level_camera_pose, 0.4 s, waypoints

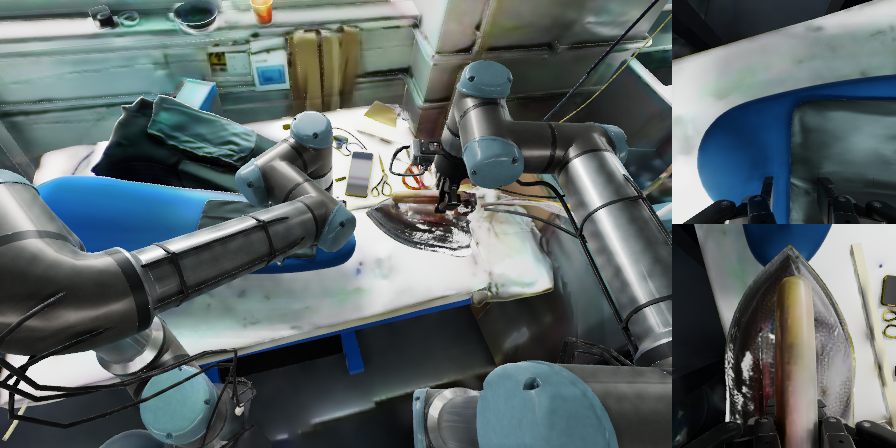R 231 704 531, 0 100 0, 2 0 100, 30. L -36 821 546, 0 100 0, -100 0 5, 39. Camera 972, 1 83 56, 100 -1 0
R558676383500600500502500600030 L491705386500600500400500505039

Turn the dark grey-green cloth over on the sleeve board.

R558676383500600500502500600000 L491708386500600500400500505039
